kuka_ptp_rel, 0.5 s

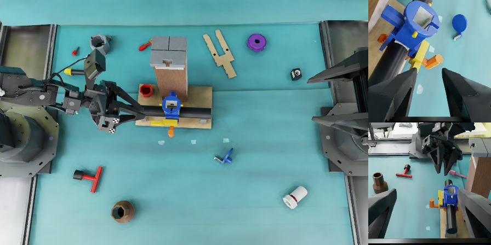R joints -2 -64 52 4 22 -3, -1 -213 351, 1 98 -17, 100 -1 -1, 60. L joints 21 -17 63 55 -27 -79, 51 119 133, -6 -88 -47, -80 -24 55, 24. Camera -158 -3 784, 26 2 -96, 0 -100 -2

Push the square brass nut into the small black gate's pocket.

R: GRIP(59.6)
L: PTP_REL {A1 0.20, A2 0.98, A3 1.15, A4 -20.92, A5 2.42, A6 -19.45}
L: GRIP(25.1)
